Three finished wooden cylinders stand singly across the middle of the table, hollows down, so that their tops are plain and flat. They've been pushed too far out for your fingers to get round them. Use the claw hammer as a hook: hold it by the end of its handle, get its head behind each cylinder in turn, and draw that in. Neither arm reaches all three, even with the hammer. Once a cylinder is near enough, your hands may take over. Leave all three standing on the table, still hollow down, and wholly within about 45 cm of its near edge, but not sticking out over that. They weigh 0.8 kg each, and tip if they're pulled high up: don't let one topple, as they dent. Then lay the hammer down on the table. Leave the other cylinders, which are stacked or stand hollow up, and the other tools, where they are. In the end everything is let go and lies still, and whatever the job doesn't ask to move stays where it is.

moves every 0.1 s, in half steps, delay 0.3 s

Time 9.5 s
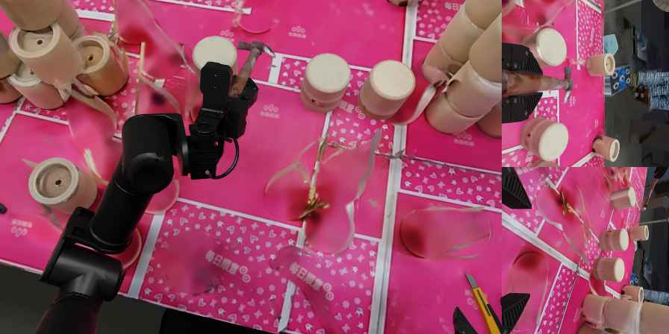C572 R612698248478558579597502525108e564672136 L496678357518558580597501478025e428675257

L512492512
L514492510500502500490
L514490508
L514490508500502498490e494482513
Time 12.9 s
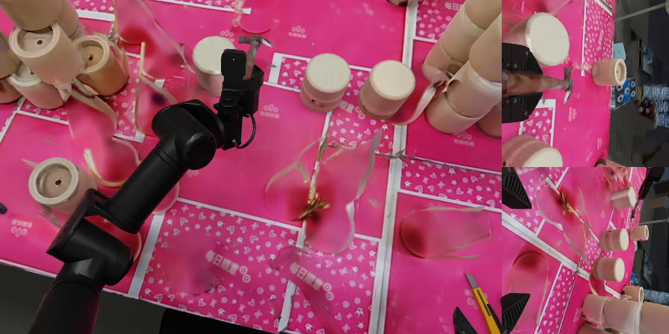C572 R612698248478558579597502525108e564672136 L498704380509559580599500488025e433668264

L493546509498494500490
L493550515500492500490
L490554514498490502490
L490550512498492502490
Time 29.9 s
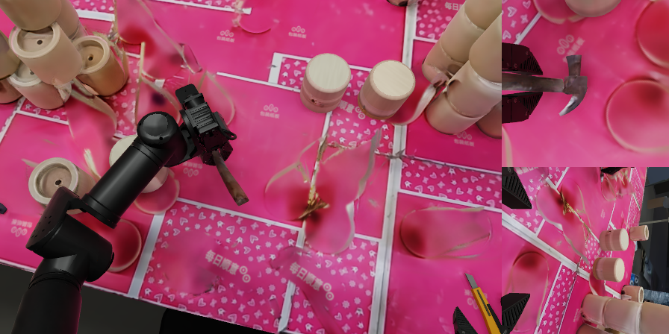C572 R612698248478558579597502525108e564672136 L478737332503600492590501544025e425664266

L503492506
L503494504
hold
hold
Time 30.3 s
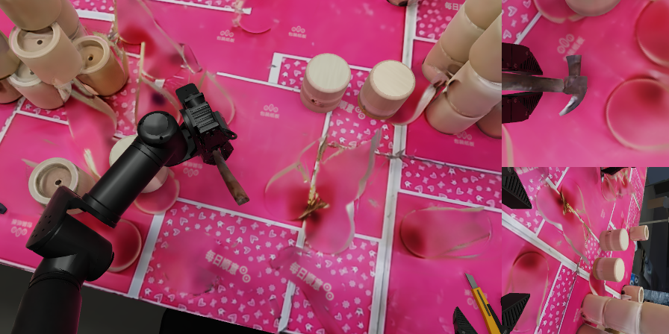C572 R612698248478558579597502525108e564672136 L478736333503600493590501544025e425664266

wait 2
R499500504e500502502
R491498520504500501500e503506508
R481494544509498505500e507512515
R467490567514496508500e512518524
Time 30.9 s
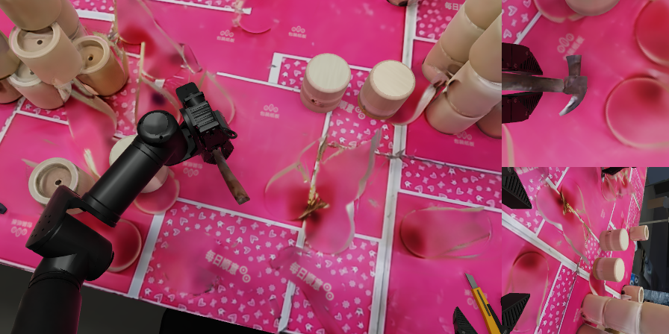C572 R612698248478558579597502525108e564672137 L478736333503600493590500544025e425664266

R458486584518496509500e513522530
R446482599520496511500e515526538
R434476611520496513500e518530546
R421468617521494515500e519530553
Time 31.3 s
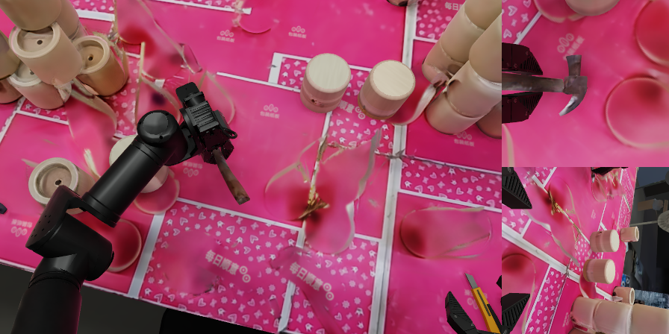C572 R608697258476552582597503526108e566675140 L479736333503600493590500544025e425664266

R407462622521492517500e522530559
R394456624521492519500e521530563
R381452620520492519500e522528567
R367450610516490520500e523524573
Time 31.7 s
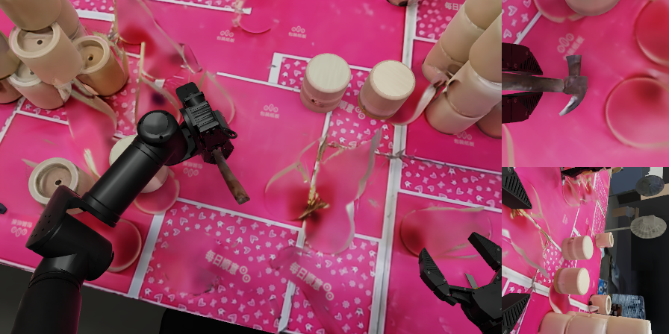C572 R595692280471537588596508529108e569680149 L479736333503600493590500544025e425664266

R357448600513488518500e523520577
R351452589509488517500e524516579
R344456574504486513500e526512581
R339464556500486510500e524508581
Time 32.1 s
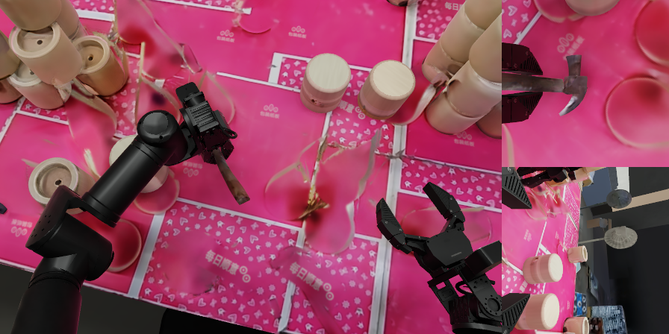C572 R571682304463521591593517534108e574685163 L479736333503600493590500544025e425664266

R338474540497486507500e524502579
R342490523494484503500e523498577
R351504505490486500500e523492575
R363516491487488494500e524488571
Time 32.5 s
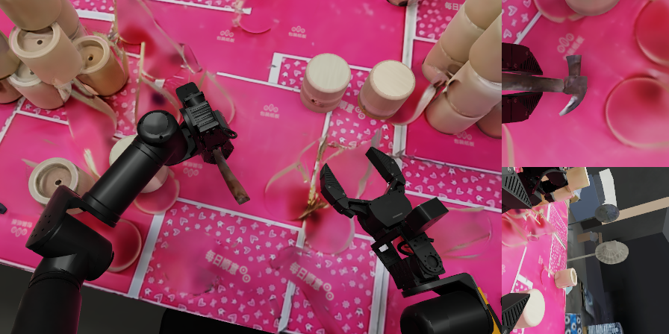C572 R541675318456516588588525540108e578688178 L479736333503600493590500544025e425664266

R375530479486486488500e524486567
R393542470487488484500e521482563
R412554462486492480500e522480557
R429562455484492478500e521478553
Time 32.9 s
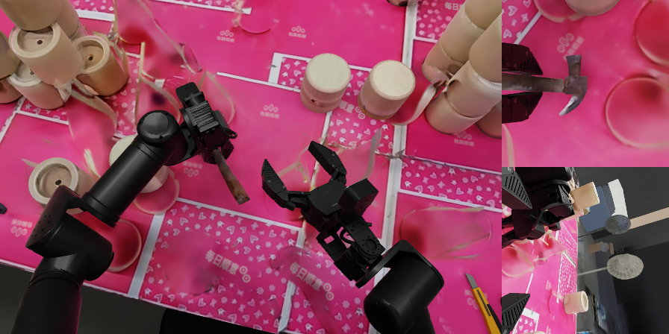C572 R513677318449524583585527544108e583686192 L479736333503600493590500544025e425664266

R449564454486494476500e520478547
R468566457487496474500e519478541
R480566457490496475500e518478535
R495560460492498475500e517478529
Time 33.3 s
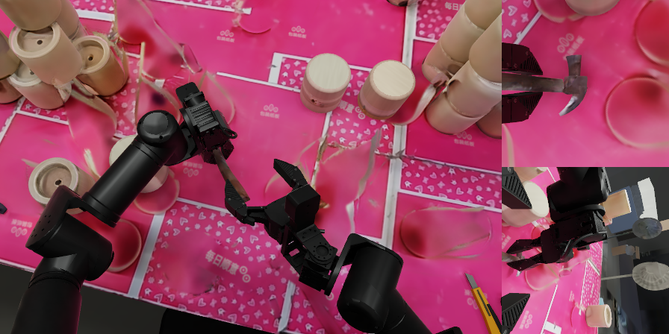C572 R497688311450540577587520545108e587682203 L479736333503600493590500544025e425664266

R504556463492500477500e515480526
R507546470493500481500e512484522
R510538476493500483500e509486517
R511528484496500487500e508490513
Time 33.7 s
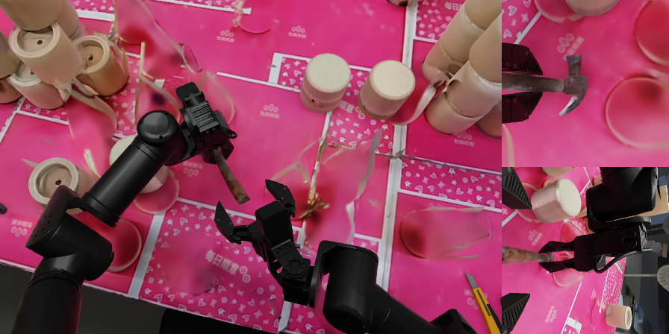C572 R494701302458553573589508545108e590678210 L479736333503600493590500544025e425664266

R507516491499498492500e507492507
R504508497e504496501
hold
hold
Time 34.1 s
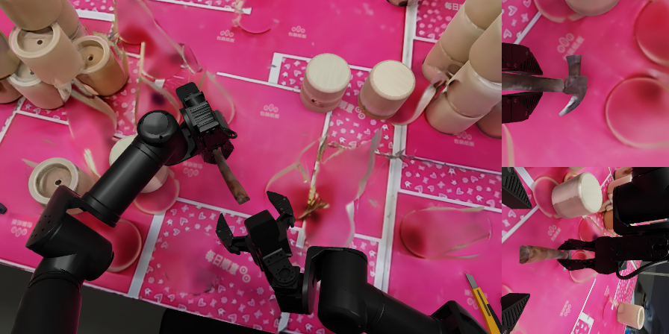C572 R496708298464560571590501545108e592676213 L479736333503600493590500544025e425664266

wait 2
R501510508502500500466
R500520514502502502466
R500528514502502502471
R497526509500500502485
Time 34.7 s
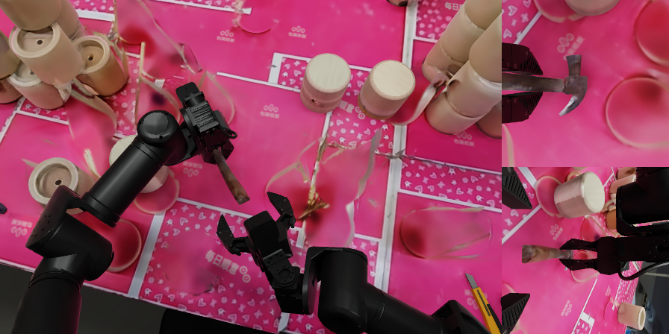C572 R496709298464560572589500545104e592676213 L479736333503600493590500544025e425664266

R493522509500500500488
R491520516500500500490
R487518517498500502493
R489512518
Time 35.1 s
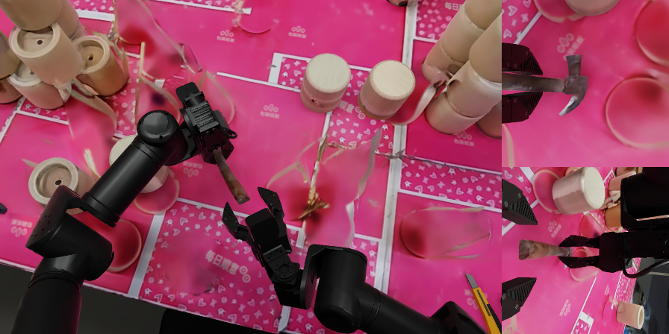C572 R496713301464559573590500544073e592676213 L479736333503600493590500544025e425664266

R492506510
R492506510502500500491
R492508512502500500491
R490508512500500500493
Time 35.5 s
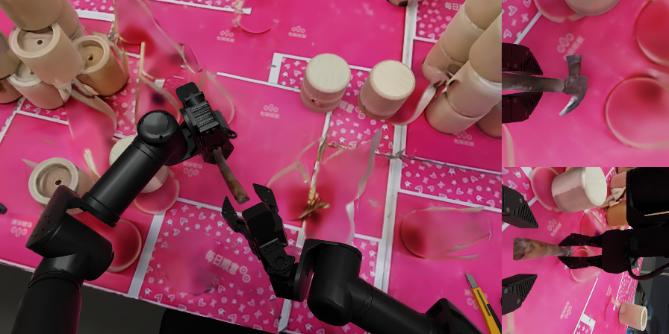C572 R495716304464559572590500544066e589677214 L479736333503600493590500544025e425664266

R492506512
R492506510
R493506509
R493504507
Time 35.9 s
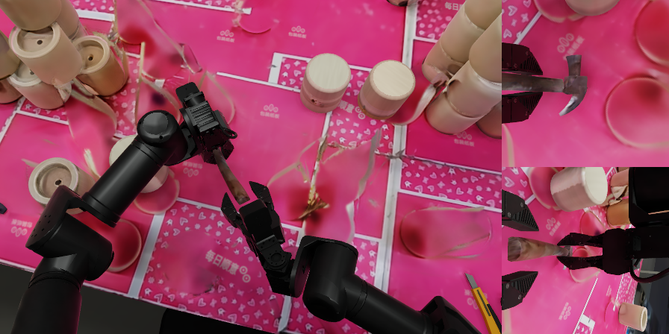C572 R493718306465559573590500544057e588678215 L479736333503600493590500544025e425664266

R493504507500500502491
R493504507500500502491
R495504507500500500493
R493502507
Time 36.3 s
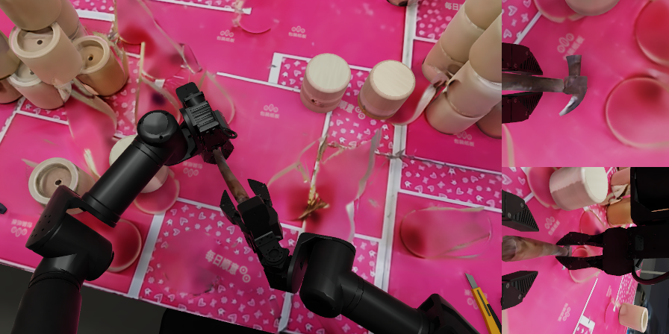C572 R493719308465559573590500544056e586678216 L479736333503600493590500544025e425664266

R493504507
R493504505
R495504505
R493502507
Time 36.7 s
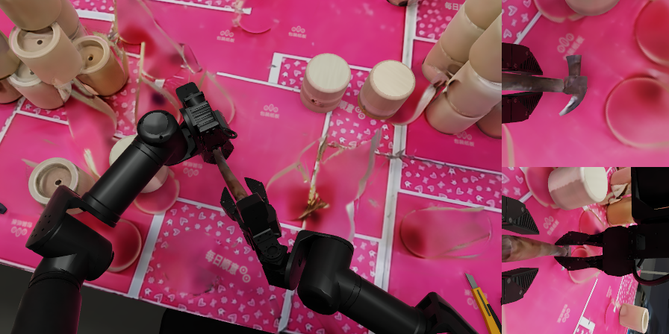C572 R492720310465559573590500544048e585679217 L479736333503600493590500544025e425664266

R493504507
R493502507
R495502505
R496500503500500500460
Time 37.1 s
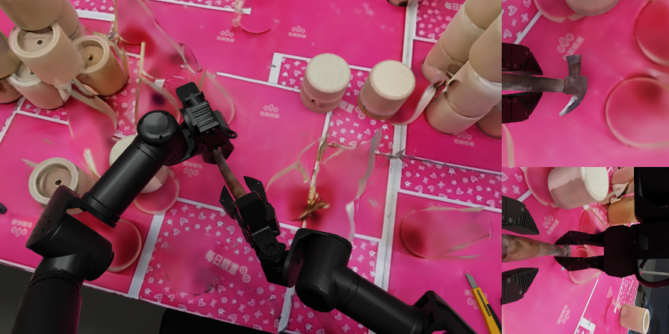C572 R491722311465559573590500544048e584679217 L479736333503600493590500544025e425664266

R496500501500500500460
R496498501500500500461
R500498500500500500476
R500500500500500500475
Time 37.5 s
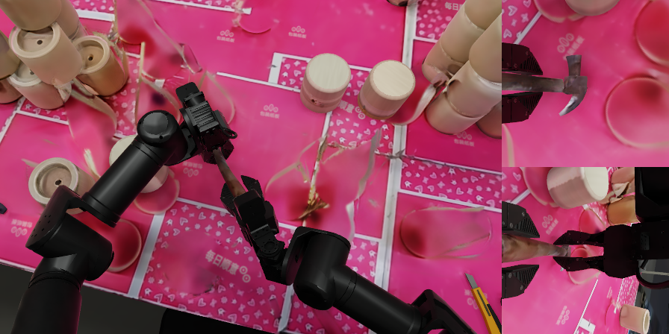C572 R491722311465559572590500544032e584679218 L479736333503600493590500544025e425664266

R500500500500500500475
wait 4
L500502498500500500518
L500502498500500500518
L500502500500500500516
R499490504 L498504498500498500507
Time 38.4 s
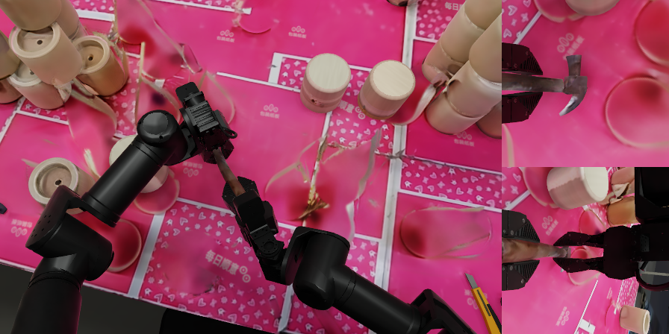C572 R491722311464559572590500544025e583679218 L479736333503600493590500544026e425664266

R499490504 L498504498
R499492504 L498504498
R499494504
R498496502
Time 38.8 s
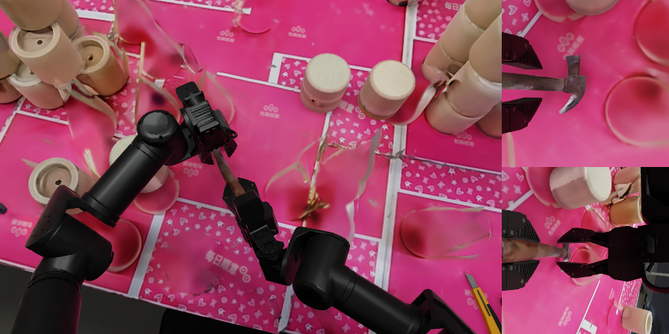C572 R491723311465560572590500544025e583679218 L479735333504600493590500545042e425664266

R498496502 L496474499500500500520
L493444495500500500520
L485422494509508505515
L479420485514516508506
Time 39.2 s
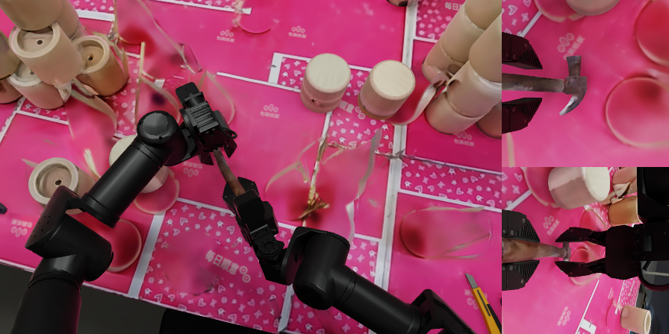C572 R491723311465560572590500544025e583679218 L479735333504600492589500545044e424663266

L472430476518522509500
L467436471522526508500
L468440467521528506500
L470440469523526506500
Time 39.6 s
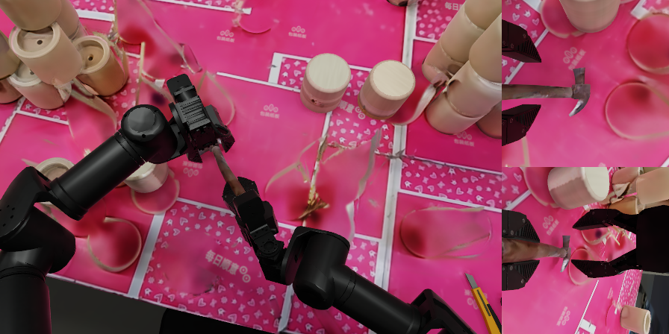C572 R491722311465559572590500544025e583679218 L475721330501600498592500540062e411654268

L470440469523526506500e431452475
L470440465521526504500e430444473
L466440467523526504500
L468442467523526502500
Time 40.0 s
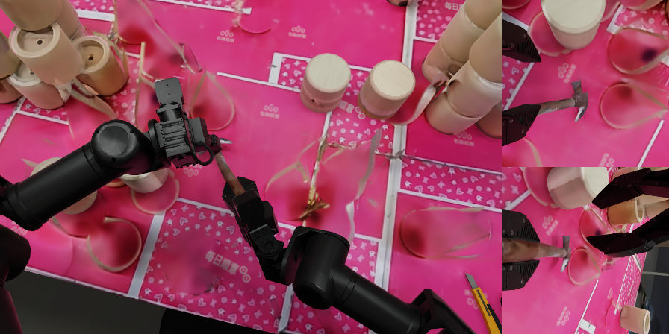C572 R491722311464559572590500544025e583679218 L467709325497599514597500523062e396647263

L484464478513516502500
L497484494504506501500
hold
hold
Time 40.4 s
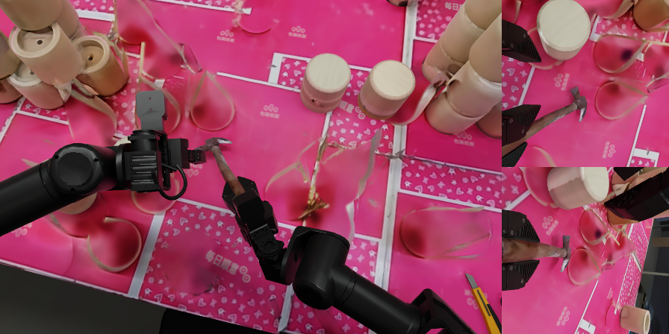C572 R491722311464559572590500544025e583679218 L460698319498596529600500506062e384639257

hold
R521486506500504500490
R541472515500508502490
R563464526500510500490
R570462527500512498490
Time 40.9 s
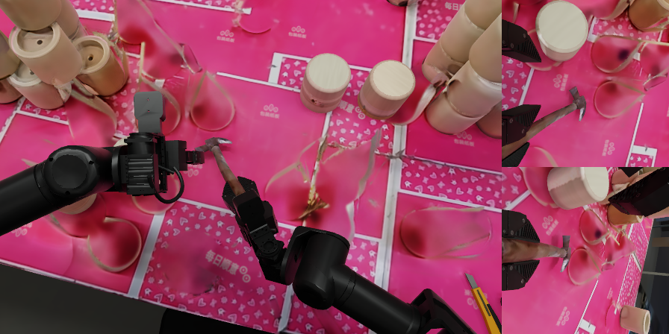C572 R491722311465559572590500544025e584679218 L460697318498595530600500504062e383638256

R576452531502514500490
R581446533500514500490
R587448532500514498490
R587444534502514500490
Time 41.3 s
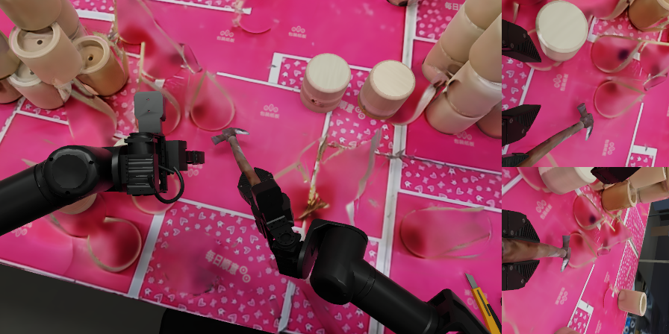C572 R502714316470559575593500537025e589676218 L460697318498595530600500504062e383638256

R587446534500516500490
R587446534500516498490
R585444536502514498490
R587444536502514500490
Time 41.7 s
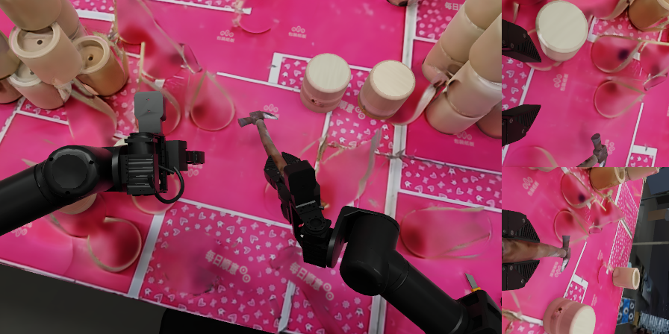C572 R518703322477559577596501528025e596671218 L460697318498595530600500504062e383638256

R589446533500516500490
R591448535500518498490
R591446535500516498490
R591446535500516498490
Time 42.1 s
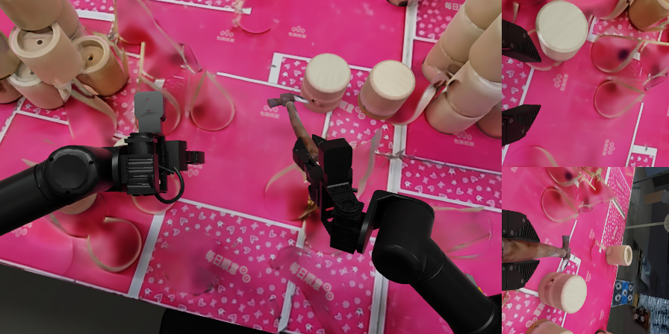C572 R534692328484559579598501519025e601665219 L460697318498595530600500504062e383638256

R570462527500512498490
R545480517500508500490
R532492509
R532494511500506500490
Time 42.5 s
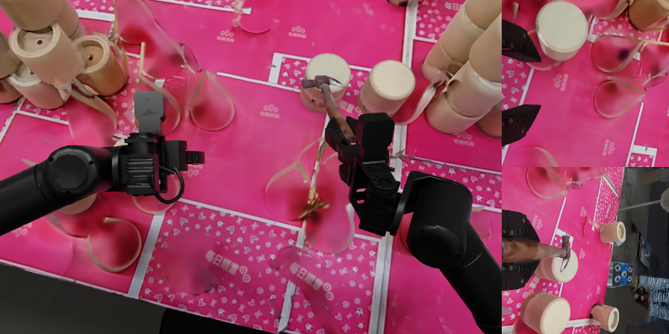C572 R550682335493559580600500508025e605659221 L460697318498595530600500504062e383638256

R535490512500508500490
R534490510500506500490
R534490510500506498490
R534494510498506498490
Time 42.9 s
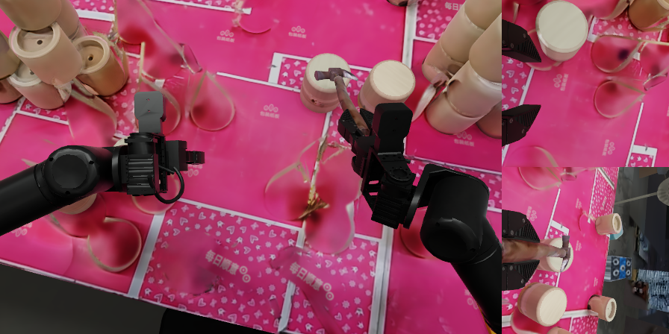C572 R556679337496559581600501505025e606657221 L460697318498595530600500504062e383638256

R534500510
R537500512500506500490
R541500511500508500490
R539500512500508500490
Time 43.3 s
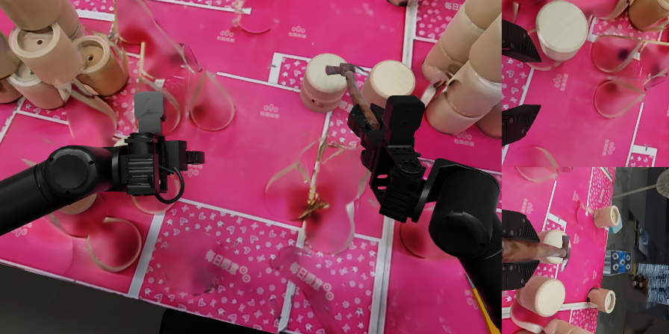C572 R561677339498559581600500502025e607656222 L460697318498595530600500504062e383638256

R538502510498506500490
R534500510498506500490
R537498512500506498490
R536500510500506498490
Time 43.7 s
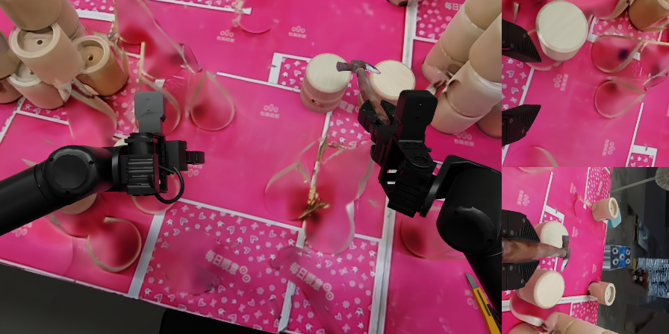C572 R567677341501559581600501498025e608655222 L460697318498595530600500504062e383638256

R538502510500506500490
R536502510500506500490
R536500510498508500490
R532500511498506500490
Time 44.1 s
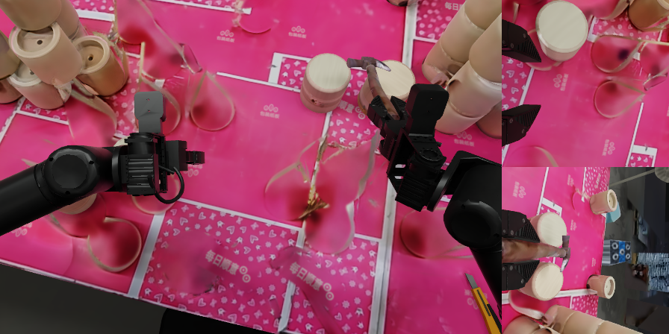C572 R572677343504559581600500495025e608654222 L460697318498595530600500504062e383638256

R528500509
R523502506500504500490
R527502505500506498490
R527500505
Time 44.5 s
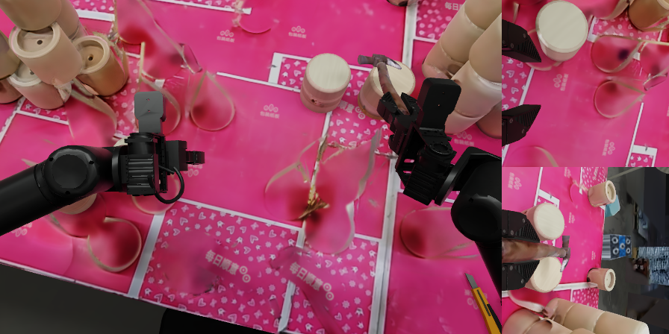C572 R577677346506559580600501492025e608653222 L460697318498595530600500504062e383638256

R523500506
R521500504500504500490
R523502504
R521502503
